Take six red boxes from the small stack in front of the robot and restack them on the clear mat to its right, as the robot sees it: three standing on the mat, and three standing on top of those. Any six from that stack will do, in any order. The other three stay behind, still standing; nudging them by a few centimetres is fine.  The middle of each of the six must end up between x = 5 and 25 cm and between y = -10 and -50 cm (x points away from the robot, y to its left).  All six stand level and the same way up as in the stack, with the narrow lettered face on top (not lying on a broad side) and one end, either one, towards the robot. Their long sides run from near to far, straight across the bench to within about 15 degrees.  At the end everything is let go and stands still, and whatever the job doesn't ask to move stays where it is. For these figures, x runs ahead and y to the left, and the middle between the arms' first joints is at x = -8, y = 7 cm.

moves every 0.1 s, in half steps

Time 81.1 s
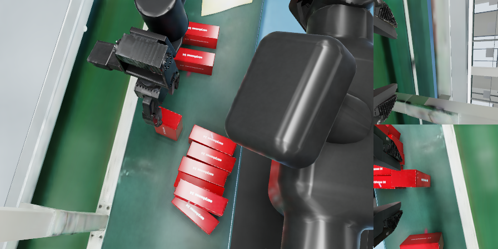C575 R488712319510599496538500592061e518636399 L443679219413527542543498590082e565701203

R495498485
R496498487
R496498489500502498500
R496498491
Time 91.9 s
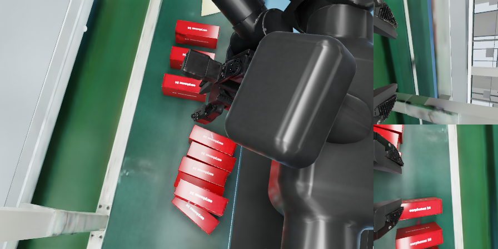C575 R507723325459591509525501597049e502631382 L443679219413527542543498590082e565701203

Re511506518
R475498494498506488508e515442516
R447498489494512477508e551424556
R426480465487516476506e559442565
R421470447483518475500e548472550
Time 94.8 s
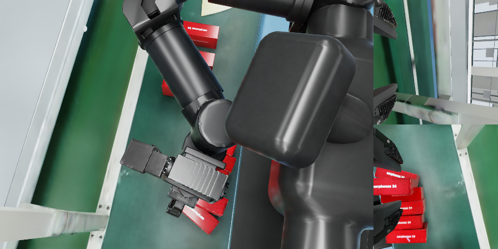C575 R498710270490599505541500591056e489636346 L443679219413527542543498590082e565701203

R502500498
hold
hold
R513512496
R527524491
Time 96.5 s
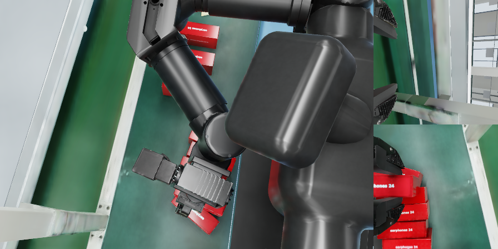C575 R502722269491599504541500591040e490646344 L443679219413527542543498590082e565701203

R500482500
R500468500
R498460500
R498472498
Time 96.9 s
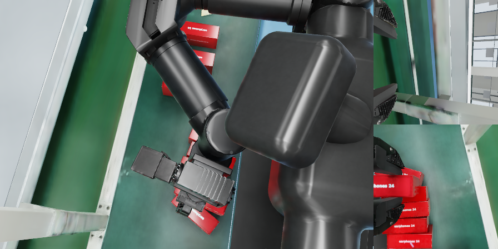C575 R502717269491599504541500591040e490644344 L443679219413527542543498590082e565701203

R498488498e497480496
Re497484496
R498498498
hold
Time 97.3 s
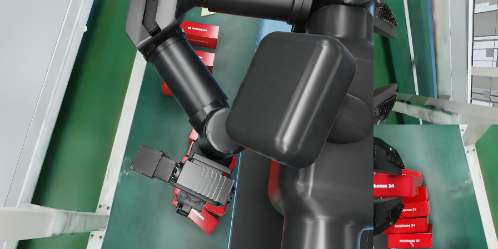C575 R502716269491599504542500591040e489642344 L443679219413527542543498590082e565701203

hold
hold
hold
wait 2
R499500531
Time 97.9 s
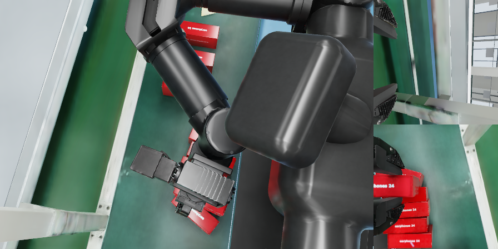C575 R502716270491599504541500591040e489641345 L443679219413527542543498590082e565701203

R499500559
R499502573
R501502571
R501502571
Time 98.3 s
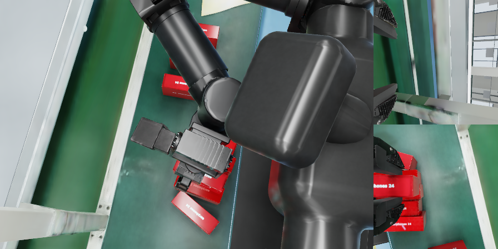C575 R501717284491599504542500591040e492639359 L443679219413527542543498590082e565701203

R501500571500496500490e524474575
R501500571500494500490e528470578
R499500573502494502490
R501502573502494500490
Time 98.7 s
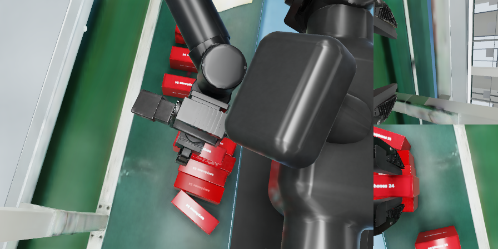C575 R501717298491599504538500592040e499634376 L443679219413527542543498590082e565701203

R501502573500494500490
R499500573500494500490
R501500573
R499500571500496500490
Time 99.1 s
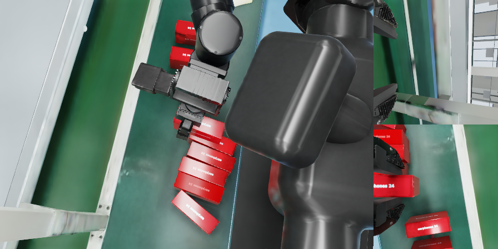C575 R501717313491599504535500594040e511631392 L443679219413527542543498590082e565701203

R499502571500494500490
R499502571500494500490
R499502573500494500490
R497502574
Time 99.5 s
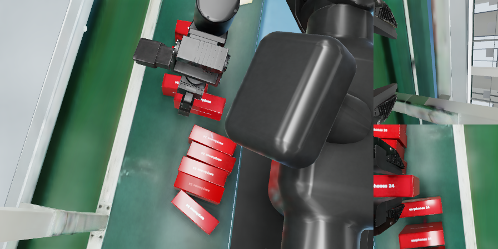C575 R501717328490599503530500595040e529628405 L443679219413527542543498590082e565701203

R497502574500496500490e586488539
R497502574500496500490e585492533
R496500576502496502490
R497502574
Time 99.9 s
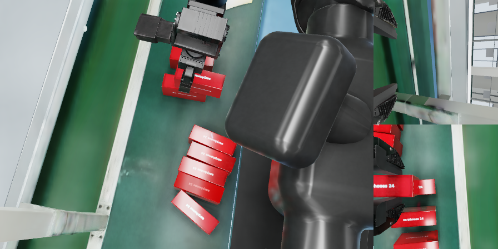C575 R501718342490599503526500597040e546628412 L443679219413527542543498590082e565701203

R497502574500496500490
R497502574500496500490
R495500574500496500490
R495500574500496500490
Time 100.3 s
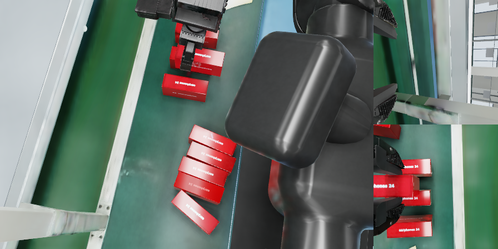C575 R501718357490600502522500598040e561632414 L443679219413527542543498590082e565701203

R493502574500496502490
R495502574
R495500574500498500490
R494498568
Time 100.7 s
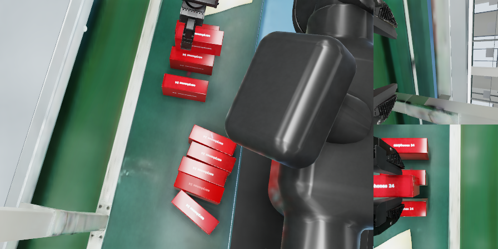C575 R501719371490600502519500598040e569635414 L443679219413527542543498590082e565701203

R495498560
R497500549
R497500529
R498504521
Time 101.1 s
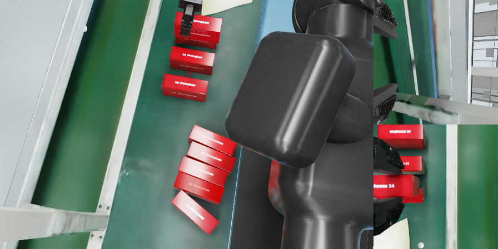C575 R500719379490600502519500598040e572636414 L443679219413527542543498590082e565701203

R500508520
R500510522
R499510518
R501508514
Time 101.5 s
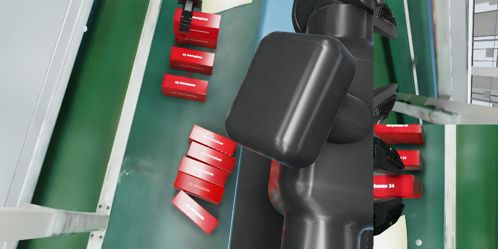C575 R500720382490599502519500598040e573637414 L443679219413527542543498590082e565701203

R503508514
R503508514
R504506509
R503508504
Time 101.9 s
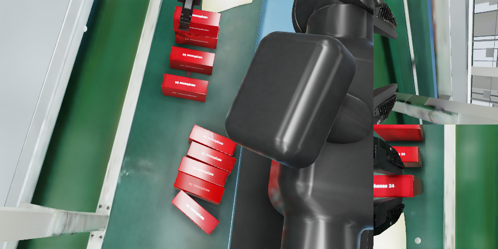C575 R500721384490599502519500598040e573637414 L443679219413527542543498590082e565701203

R502510502
R504508501500500500514
R502504502502500500511
R502502500500500500508
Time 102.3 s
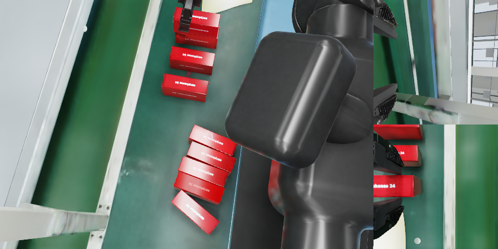C575 R500722384489599502519500598048e573637414 L443679219413527542543498590082e565701203

R504502499
R504502501
hold
hold
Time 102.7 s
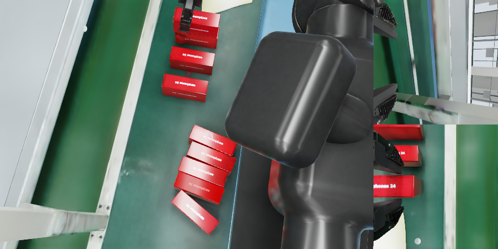C575 R500722384489599502519500598049e574637414 L443679219413527542543498590082e565701203

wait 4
R500468500
R500438500
R492442481500502502500
R492462459
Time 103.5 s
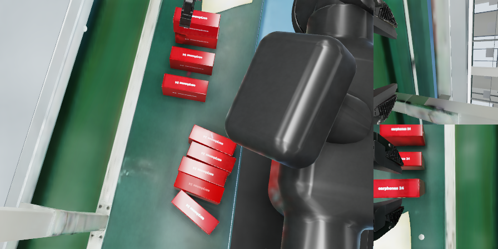C575 R501713382490600502520500598049e574637413 L443679219413527542543498590082e565701203

R497484440500502502500
R498494433502504502500
R503502428500504500500
R505506428500504498500
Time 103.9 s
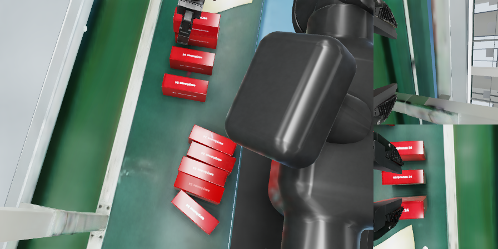C575 R500712371489599503524500597049e571635414 L443679219413527542543498590082e565701203

R506510430500504498500
R506514432500504498500
R506516432500504498500
R506518430500504500500
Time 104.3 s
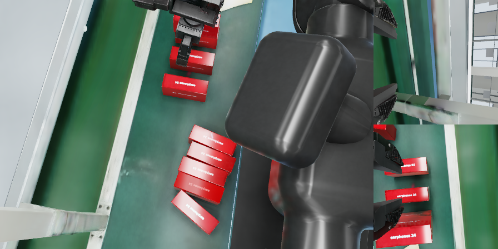C575 R500715355489599503529500596049e560631414 L443679219413527542543498590082e565701203

R506518430500504500505
R508518431500504498505
R506518434500504498505
R508518431500504498500
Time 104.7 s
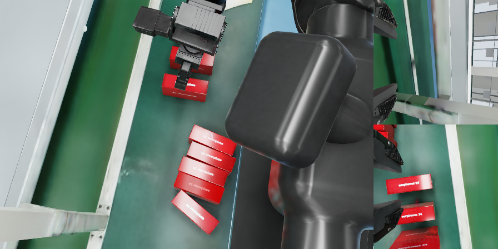C575 R500718342490599504533500595053e545628411 L443679219413527542543498590082e565701203

R508518431500504498500
R506516432500504500500
R506516432500506500500e404494452
R506518432e405500446
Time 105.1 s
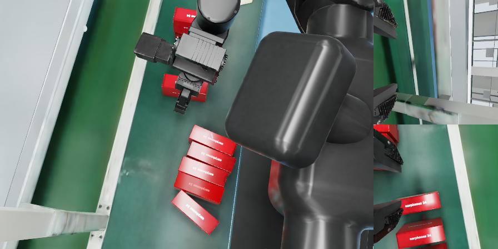C575 R500722328490599504537500593054e526627403 L443679219413527542543498590082e565701203

R505516438500504498500
R504514446
R502510457500504500500
R502508467
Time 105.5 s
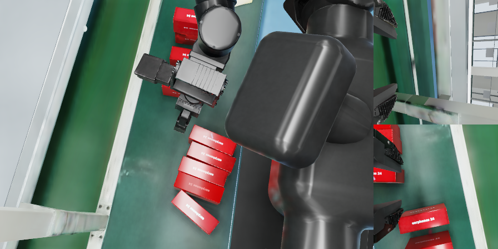C575 R501724318490599504539500592054e513630394 L443679219413527542543498590082e565701203

R503508471
R500506478
R501504482
R499504486
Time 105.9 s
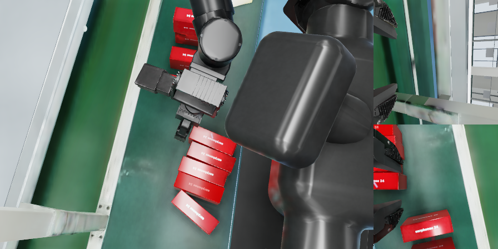C575 R501725313490599504539500592054e508632389 L443679219413527542543498590082e565701203

R502504487
R500504488
R500502490
R501502492
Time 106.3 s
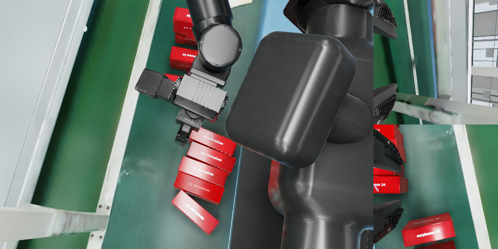C575 R501726311490599504539500592054e506633387 L443679219413527542543498590082e565701203

R501502492
R501502494
hold
hold
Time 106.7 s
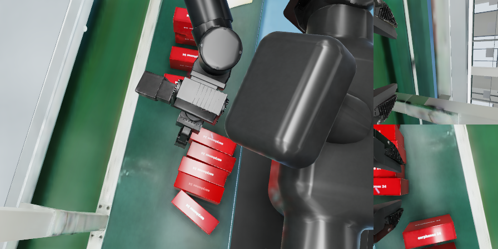C575 R501726310490599504539500592054e505634386 L443679219413527542543498590082e565701203

hold
R498524502
R500546502
R505558505
R505558505
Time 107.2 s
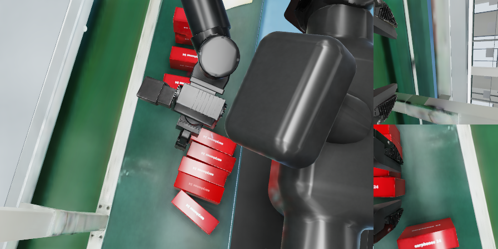C575 R501734310490599504539500592054e504638384 L443679219413527542543498590082e565701203

R514540499
R527522493
R534508488
R536504487
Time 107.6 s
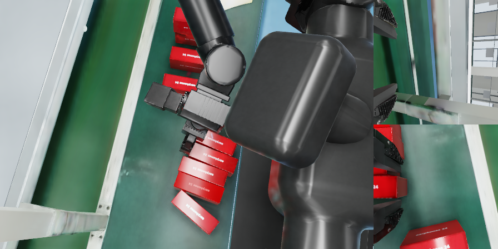C575 R504738308489599504540500592054e502641381 L443679219413527542543498590082e565701203

R527502491
R514500497500500498465
R506500501500500498465
R504502501500500500473
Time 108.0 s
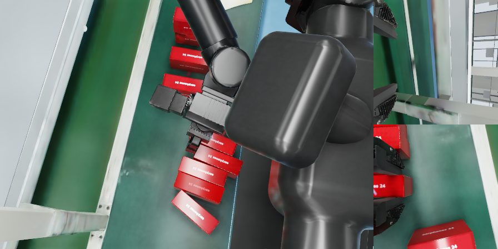C575 R507738308490599504540500592040e501643379 L443679219413527542543498590082e565701203

R502502500500500500481
R502500500500500500481
R502500500500500500481
R502492500
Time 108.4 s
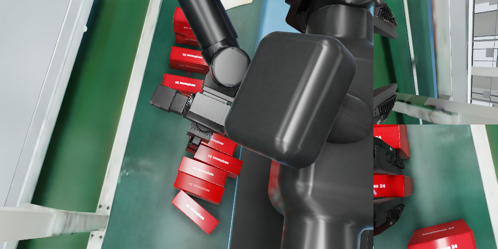C575 R507738308490599504540500592040e501642379 L443679219413527542543498590082e565701203

R500482500
R498468500
R496458499
R496472499e498474500
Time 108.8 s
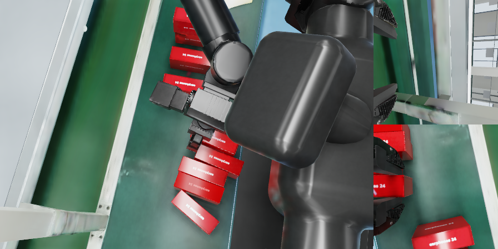C575 R508733308491599505540499592040e501640380 L443679219413527542543498590082e565701203

R496488499e497482496
R494496501
hold
hold
R493478518
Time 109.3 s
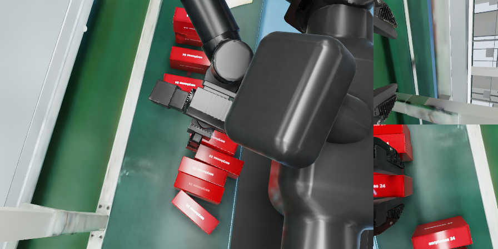C575 R507732308491599504540500592040e502637381 L443679219413527542543498590082e565701203

R490456536
R483454550500498502490
R480462557500496502490
R481468562500494500490
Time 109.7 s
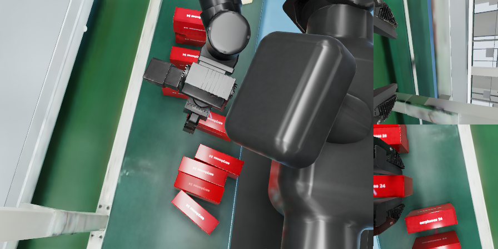C575 R505724319491600504537499593040e513629394 L443679219413527542543498590082e565701203

R481470562500492500490
R477474565500492502490
R476480567500492502490
R478488569500492502490
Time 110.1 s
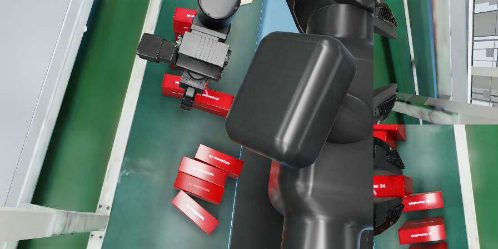C575 R502720332491600503530499595040e531624406 L443679219413527542543498590082e565701203

R476494571500492502490
R478498571500494502490
R476498571500494502490
R478498571500492500490
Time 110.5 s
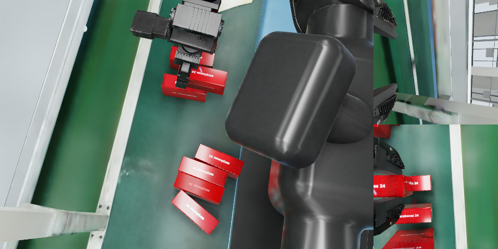C575 R498719345490600503524500597040e546625411 L443679219413527542543498590082e565701203

R476498571500492500490
R478498567
R482496556500498502490
R486498545500496502490
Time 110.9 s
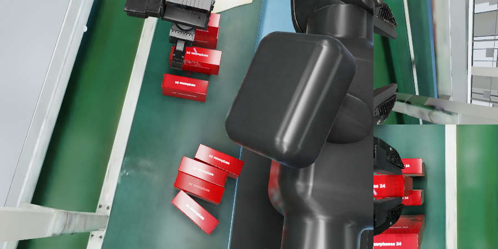C575 R495719357490599502519500598040e554627413 L443679219413527542543498590082e565701203

R491498526
R492504522
R494508521
R494510521
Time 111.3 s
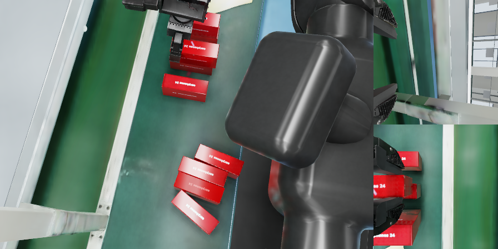C575 R494720362490599502519500598040e556628414 L443679219413527542543498590082e565701203

R495508517
R497508515
R498508513
R498508513
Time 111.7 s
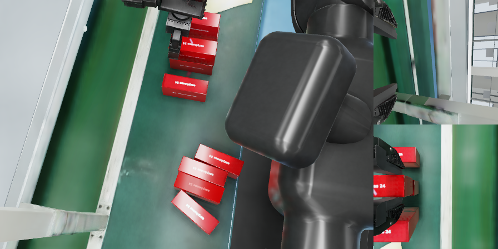C575 R493721364489599502519500598040e557628414 L443679219413527542543498590082e565701203

R500506510
R499506506
R500510502
R500508502
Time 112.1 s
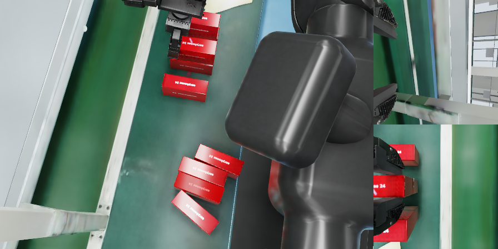C575 R493722365490599502519500598040e557629414 L443679219413527542543498590082e565701203

hold
hold
hold
R500500500500500500514
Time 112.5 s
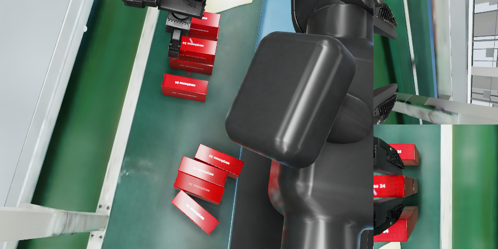C575 R493722365490599502519500598040e557629414 L443679219413527542543498590082e565701203

R500500500500500500511
R500500500500500500508
hold
hold
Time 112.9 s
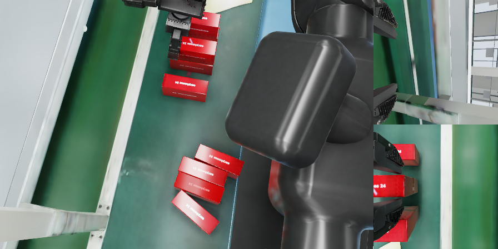C575 R493722365490599502519500598049e557629414 L443679219413527542543498590082e565701203

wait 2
R500468500
R500438500
R503440481
R513460461500502500500
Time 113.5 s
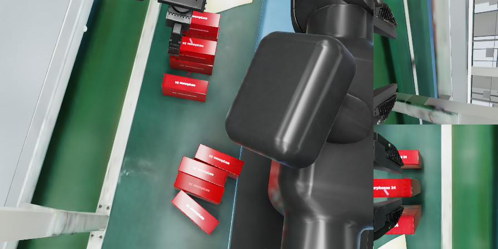C575 R494713363491600502520500598049e558628414 L443679219413527542543498590082e565701203

R526482444499502494500
R528494440499502494500
R535500437497502492500
R537502436496504491500
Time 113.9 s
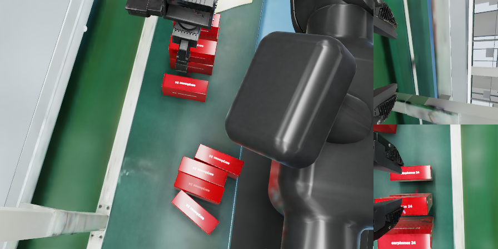C575 R500712351496600500523501597049e553625413 L443679219413527542543498590082e565701203

R536504439498504490500
R536504439499502492500
R535508437497502492500
R535512437496502491500e439474479
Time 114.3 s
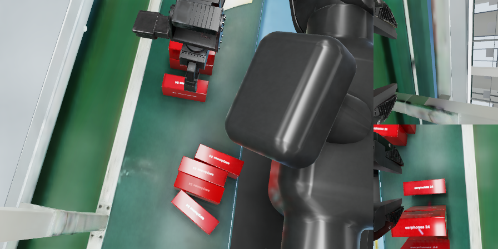C575 R507714338502600498526501596049e543622410 L443679219413527542543498590082e565701203

R536514439498502490500e434478473
R534514443499504492505
R536512439496504491505
R536512439498502490500
